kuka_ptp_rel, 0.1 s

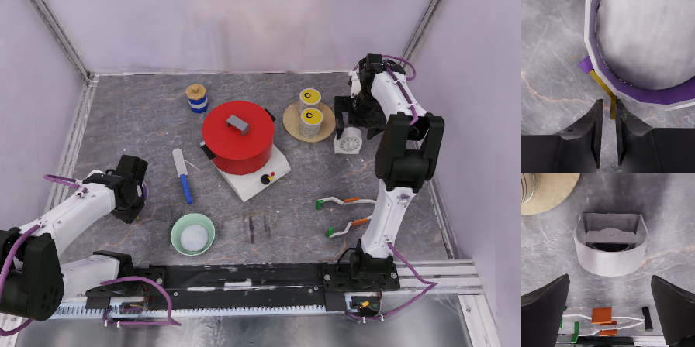R joints -5 120 101 -62 0 -2, 407 -338 96, 16 1 -99, -4 -100 -2, 87. L joints -11 68 32 -46 -29 -71, 184 321 38, 21 43 -88, 88 -47 -2, 14. Camera -150 -31 903, 47 -2 -88, -2 -100 1

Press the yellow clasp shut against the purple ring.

R: GRIP(87.2)
L: PTP_REL {A1 -0.11, A2 0.00, A3 0.01, A4 -0.05, A5 0.00, A6 0.00}
L: GRIP(24.2)
